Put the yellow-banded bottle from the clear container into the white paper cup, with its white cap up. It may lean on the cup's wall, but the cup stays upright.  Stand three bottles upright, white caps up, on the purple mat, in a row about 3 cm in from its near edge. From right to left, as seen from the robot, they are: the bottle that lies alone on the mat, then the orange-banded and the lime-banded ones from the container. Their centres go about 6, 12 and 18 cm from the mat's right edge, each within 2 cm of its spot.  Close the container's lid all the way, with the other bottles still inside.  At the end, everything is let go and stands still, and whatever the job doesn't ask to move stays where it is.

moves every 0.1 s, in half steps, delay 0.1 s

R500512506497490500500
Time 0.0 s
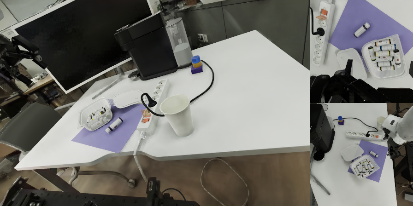C532 R395516368526596507403526499089e385408252

R503524511496478501500
R504540521493464501493
R506554527490454501493
R508560531490450501490
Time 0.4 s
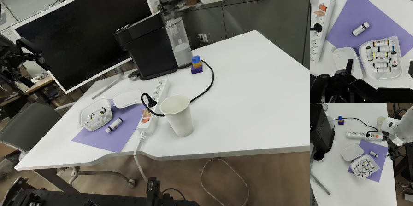C532 R395519369525597507404525489084e385407255

R508564534489446500500
R506564536489446500493
R506562536489444500500
R506560538489444503493
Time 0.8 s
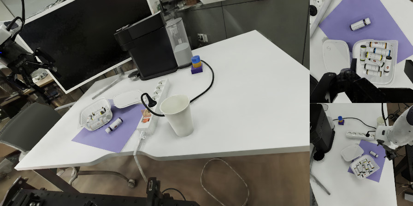C532 R396528372523597507410524464075e388407263

R507558540489444503500
R507558543490444501492
R506558544490444501500
R506558544490444501493
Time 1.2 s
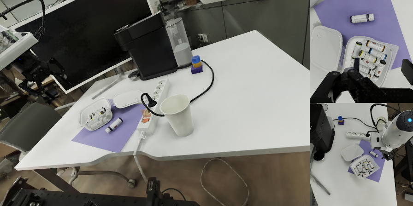C532 R397537376519598507423520440068e390407273

R505558545490444501500
R506558547490444501493
R506560547489444500500
R507560545489446500492
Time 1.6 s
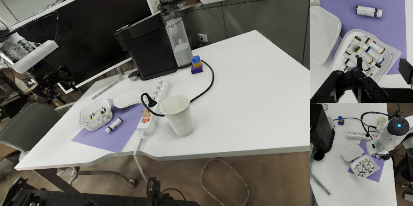C532 R397545379517598506441515420060e393408283

R509560547490446501500
R509560547490444501493
R510560548490444501500
R513562548490444501493
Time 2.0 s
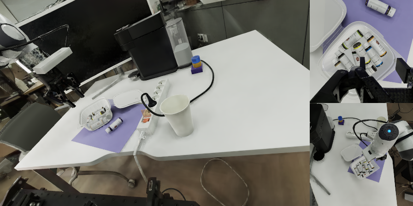C532 R397554383515599504464509407052e395411294

R513558548493448501500
R512546541496460501500
R510538537496466501500
R509532533496468501500
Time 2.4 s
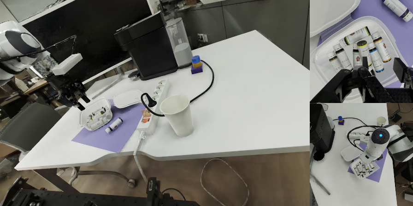C532 R398562387513599502486504401046e397415303

R508526531497470500500
R506524530499474501500
R505518526499480501500
R504518524499482501493
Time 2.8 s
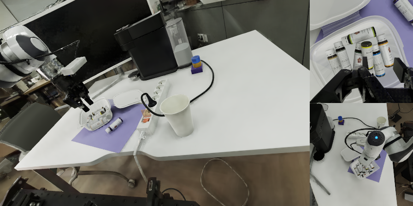C532 R398566389513599501499501400046e399418308

R504516524500482500493
R505516523500480500495
R505516523499482501500
R504512521501486501500
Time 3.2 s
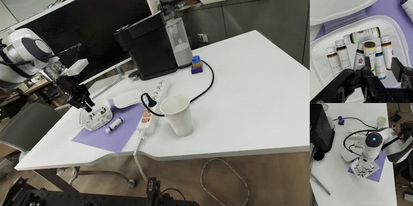C532 R399568390513599500507499400039e400420310

R504506518501492501500
R504502516501494501500
R502500514
R504498513
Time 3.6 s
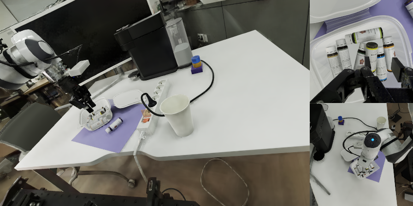C532 R399570391512599500510499400040e400421312

R504498513
R504500510
R501500507
R500502503
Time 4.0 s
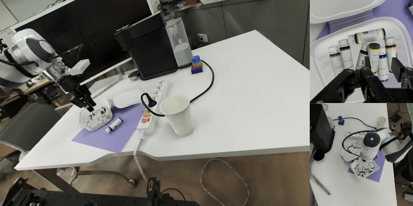C532 R399569392512599501511499401040e401421312

hold
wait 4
R507518502
R514538506
R517552506
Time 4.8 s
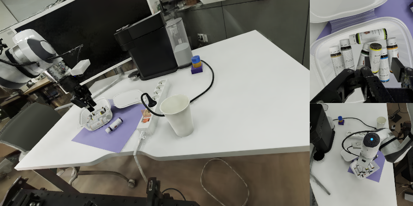C532 R399570393512599501512500401040e401422313

R518562508
R513562507
R507556507
R504538507
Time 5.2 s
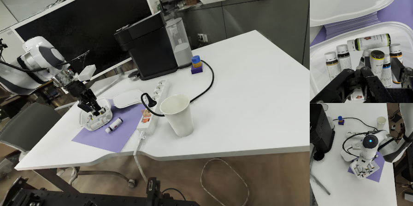C532 R401578393511599501514499401040e403425318

R501522507
R500508506503504497500
R500500506503504497500
R501498501502504496500
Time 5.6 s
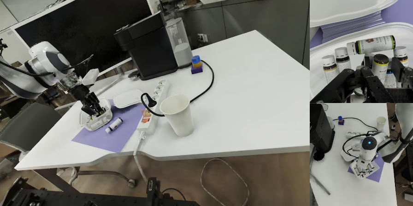C532 R401582394510599501514500401040e404428321

R503498500502504496500
R500498500502504496460
R500496500500502497460
R500496500501502499463
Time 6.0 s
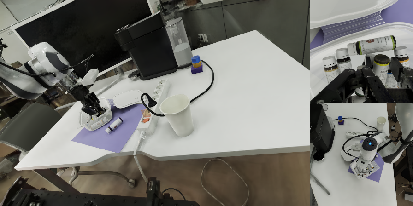C532 R401582394512599502512500401032e403428321

R502498496500500500473
R503498497500500500478
R502498496500500500478
R502484496500500500478
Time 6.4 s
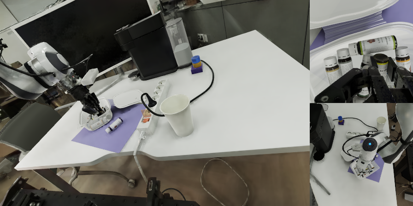C532 R401582394512599502512500401022e402428321

R499472496
R499460496
R497448494
R497434489496500501490
R496424484493500504490
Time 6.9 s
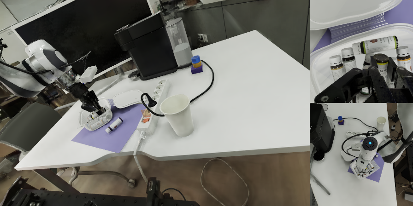C532 R401579396513599503512502401022e402427319

R504406472491500508490
R512392461488500511490
R531414434486498514490
R542442413486498514490
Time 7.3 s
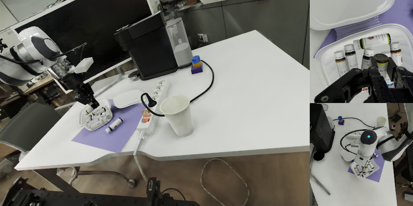C532 R402568395510600500510499401022e403421312

R548472399485498517490
R548490394485498517490
R545498394485498517490
R544496398487498518490
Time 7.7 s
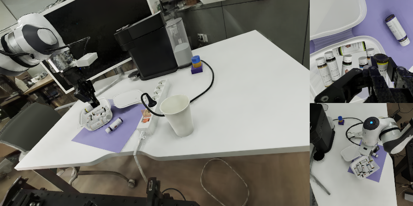C532 R410564383504600494509494401022e405416304

R541494401487498518490
R541492403488498517490
R542492405488498517490
R539502408488496517490
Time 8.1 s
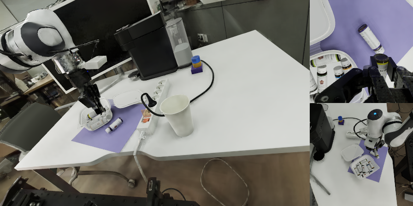C532 R419566370497599488509488401022e407415299

R538512409488496517490
R533518419491498517490
R524538436493498515490
R515554452494498514490
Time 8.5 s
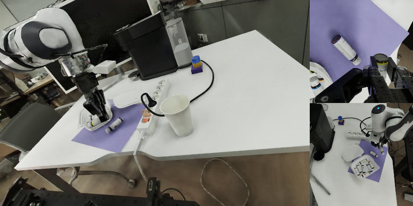C532 R426568358492598482510483402022e410414297

R506564469497498511490
R502568484498498510490
R500566492500496508490
R504556496498496507490
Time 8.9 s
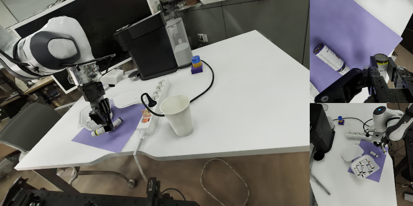C532 R427576352488597480509481402022e414416300

R506548500500496506490
R507536504501496504490
R505530509501496504490
R504528510501496504490
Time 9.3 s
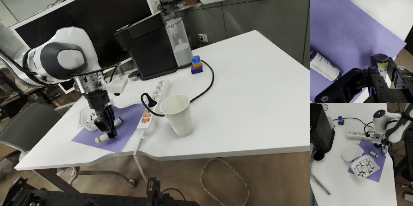C532 R427582350487597479509480402022e418420304

R504526510501496504490
R503528509
R503528509
R503522509
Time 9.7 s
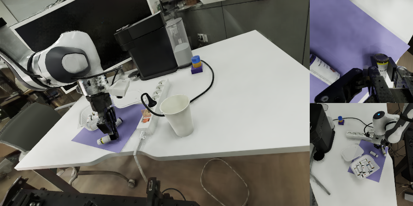C532 R428584350486597479509480402022e419421306

R503516509
R503512509
R503508509
R501506507
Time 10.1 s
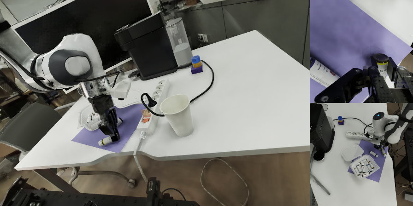C532 R428586351486597479510480402022e421423308

R501504504
hold
hold
hold
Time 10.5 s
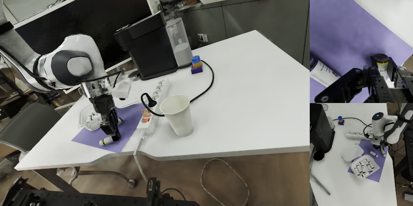C532 R428587351485597479511481403022e421423308

hold
R500500500500500500514
R500500500500500500513
R499500499500500500513
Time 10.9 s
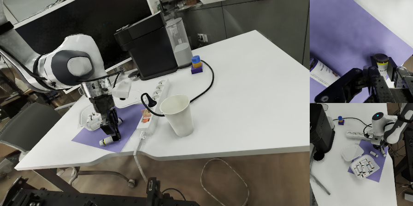C532 R428587351485597479512481403025e421423308

R499500499500500500506
R490486498503500489506
R480472497506498478506
R475468494505496465507
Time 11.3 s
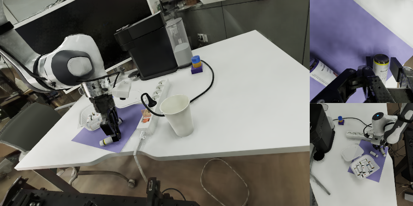C532 R428587352487597480512482402039e420423309

R469462488503494453500
R468460486501494446500
R469462488503494445500
R471464489507496446500
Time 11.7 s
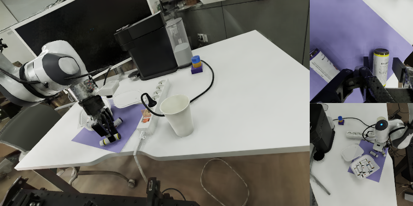C532 R426586352509598480513479403043e410421310

R473468489513496447500
R476470490517498448500
R479472490520500448500
R480472491525500448500
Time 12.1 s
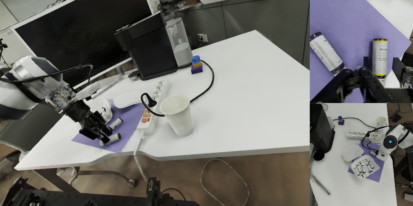C532 R421584351534593486513480403043e398420311

R480472494528500451500
R487476495524502464500
R489478497523502469500
R493480498523500469500
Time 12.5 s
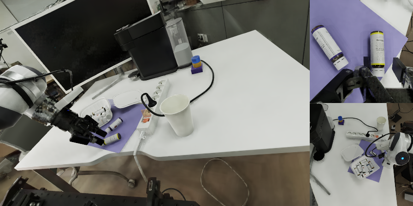C532 R418583350553585496512487402043e388420311

R496482498525500468500
R492486497523500469500
R487488498523498469500
R492490500518500478500
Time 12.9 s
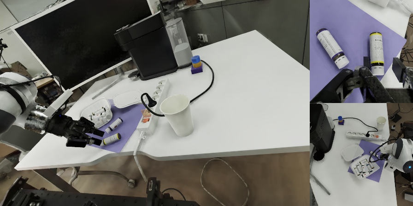C532 R416581350564577504512495401043e383421311

R496490501513500485500
R501490504510502490500
R504488507510502493500
R503488509509502495500
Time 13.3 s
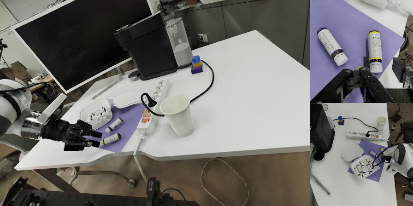C532 R415581349568573507513497401043e379422311

R503490509509500495500
R501490507507500496500
R497492506
R497494503
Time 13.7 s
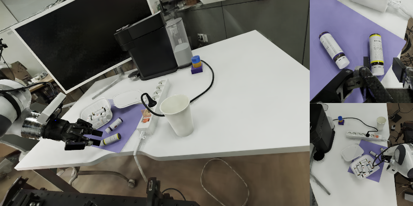C532 R416581350570571508512500401043e379422311

R497496500
hold
hold
hold
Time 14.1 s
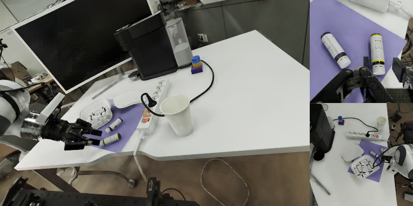C532 R415580350570570509512501401043e379422311

R504510499
R508522500499496501500
R513534499
R518546496497496500500
R514544495
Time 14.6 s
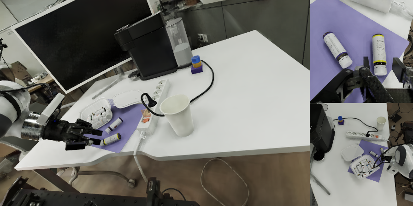C532 R416581351571570512515502401043e378423312

R511538497
R507530499
R504524502497502506500
R503520500497502506500
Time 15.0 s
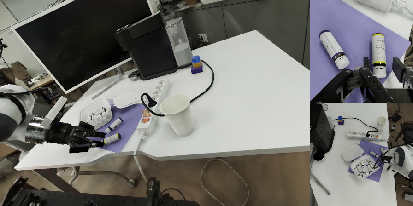C532 R417584350572569512516501401043e377425315

R501520499497502506500
R503518497497502506460
R503514497497502503460
R503508500499500501460
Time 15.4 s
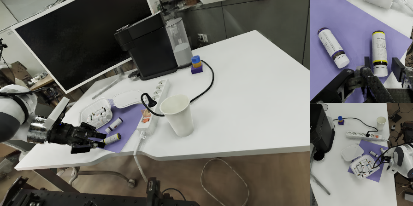C532 R417586350570570511515501401036e377426316

R500502500500500500470
R499500501500500500478
R499500501500500500478
R500468500501502504478
R500436500503506509490
R507392499500512517490
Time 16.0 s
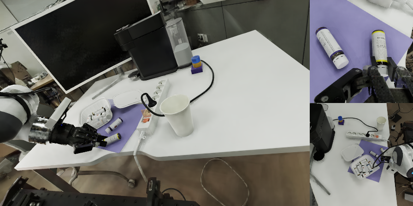C532 R418586350570571511515501401022e379425315

R516354490494518525490
R524328482489524532490
R518360475492516527490
R516358468491516528490
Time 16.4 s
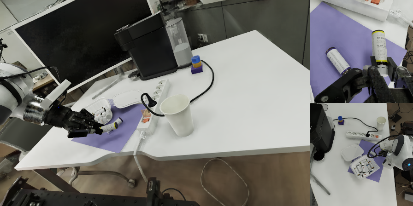C532 R421571354564577503505499400022e387416303

R519362459488518531490
R525352457485522534490
R541362461489526538490
R548378460495528541490
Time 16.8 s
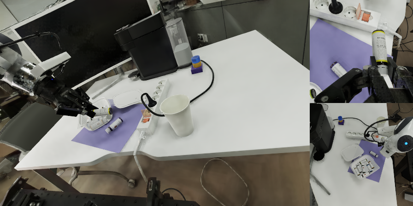C532 R426553353552585492493495400022e397408282

R556416460502528542490
R560446462506530544490
R563472465510530543490
R562486472513530543490
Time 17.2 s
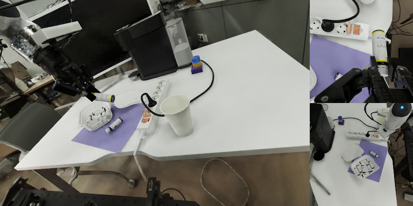C532 R438541350534593487477495403022e404407265

R561494480516530543490
R558496486517530541490
R560496490517530541490
R562496493519530540490
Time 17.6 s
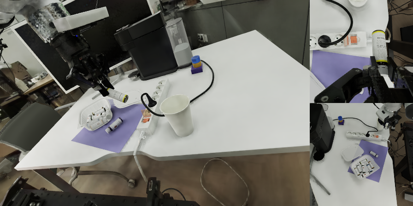C532 R451540346513599491461497408022e408407261

R567498497517528539490
R569502500517528539490
R572506503518526533490
R573512505516522529490
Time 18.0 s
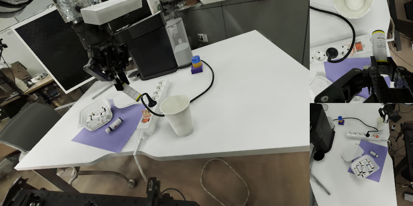C532 R464539344494600501445497417022e410408263

R565512507514518523490
R565516510512512519490
R559518510510508516490
R552518511508506512490
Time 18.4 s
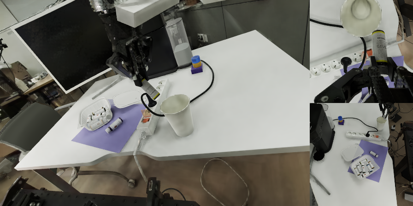C532 R477540342485598512434499425022e411408273

R542516512505502509490
R525514512504500510490
R515512513505498511490
R508508514507498510490
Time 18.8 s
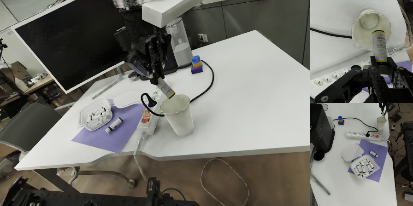C532 R487543341484598515430500428022e410411288

R504506518508498512490
R498504521510498510490
R495502524510498510490
R494502522510496510490
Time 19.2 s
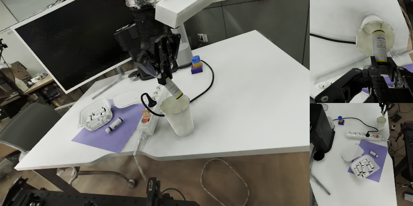C532 R491544340484597516429500430022e410413294

R492502524510496510490
R490500524510496510490
R485500525510496510490
R478498526510496510490
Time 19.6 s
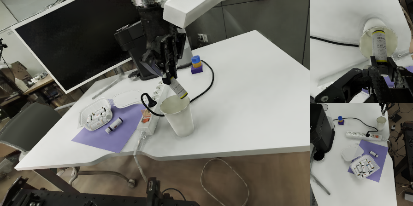C532 R494544340484597517428500431022e411414296

R475498529510494510490
R474496528510494510490
R474496528510494510490
R480496522507496507490
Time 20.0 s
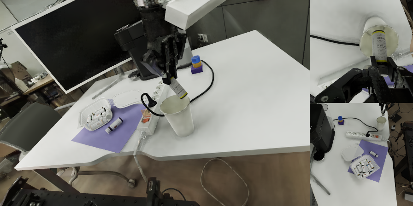C532 R493544341482597518428500430022e411414297

R486498514504498504490
R493500507
hold
hold
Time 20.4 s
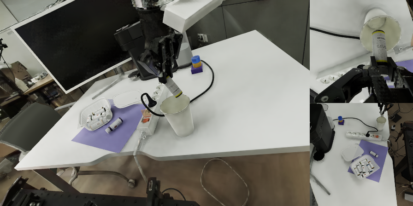C532 R491544343479596520429500429022e412414297

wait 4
R493524496
R486550494500498500490
R483576491
R488592487
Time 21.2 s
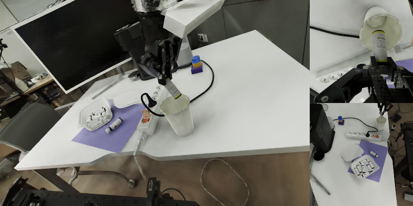C532 R490547344478595522430500429022e412415299

R495576486496498496490
R502570487494500494490
R506562492497500494490
R509556495499500493490
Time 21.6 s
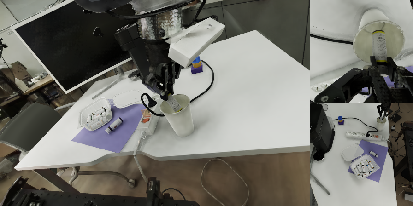C532 R488557343477595521430498428022e414419306

R510544493
R512538492
R511530495
R511526497
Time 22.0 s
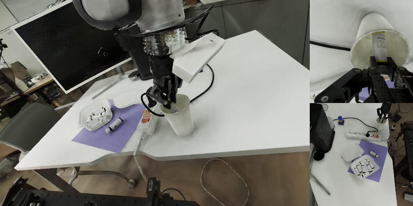C532 R487564342477595521430499428022e416422310

R513524499
R513524499
R513524496
R513524496
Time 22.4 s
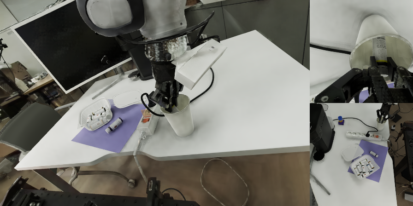C532 R487567343477595521430499428022e417424312

R513518496
R513512496
R511508497
R511504497
